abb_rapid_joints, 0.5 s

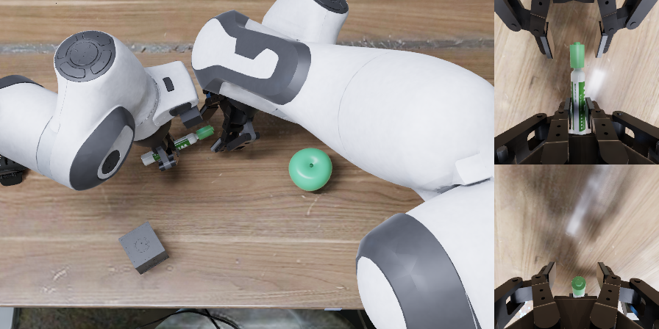R joints 14 34 7 -108 39 136 15, 553 48 59, -17 47 -87, -94 -34 0, 51. L joints 40 29 -48 -133 28 154 -4, 524 120 69, 6 -16 -98, -94 -34 0, 16. Camera 148 8 1008, 34 -1 -94, -4 -100 0
T_ROB_R: MoveAbsJ [14.0,34.3,7.3,-108.5,38.8,135.8,15.0], vmax, fine, tool0;
T_ROB_R: g_MoveTo 50.8;
T_ROB_L: MoveAbsJ [39.6,28.7,-47.9,-132.7,28.0,154.2,-4.0], vmax, fine, tool0;
T_ROB_L: g_MoveTo 16.2;

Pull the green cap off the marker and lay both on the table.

T_ROB_R: MoveAbsJ [13.9,33.8,7.3,-109.0,38.7,135.6,15.2], vmax, fine, tool0;
T_ROB_R: g_MoveTo 51.0;
T_ROB_L: MoveAbsJ [39.6,28.7,-47.8,-132.7,28.0,154.4,-4.0], vmax, fine, tool0;
T_ROB_L: g_MoveTo 0.1;
